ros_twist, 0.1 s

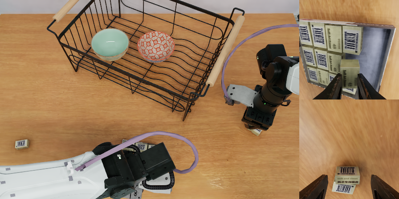R 323 -298 40, 4 0 -100, 90 -44 4, 52. L 174 30 41, 32 -6 -94, -94 13 -33, 19. Camera 0 -9 721, 49 0 -87, 0 -100 0

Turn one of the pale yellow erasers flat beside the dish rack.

right_twist: {linear: {x: -0.008, y: 0.000, z: -0.030}, angular: {x: 0.00, y: 0.12, z: 0.00}}
right_gripper: {position: 0.052}
left_twist: {linear: {x: 0.000, y: 0.000, z: 0.000}, angular: {x: 0.00, y: 0.00, z: 0.00}}
left_gripper: {position: 0.012}
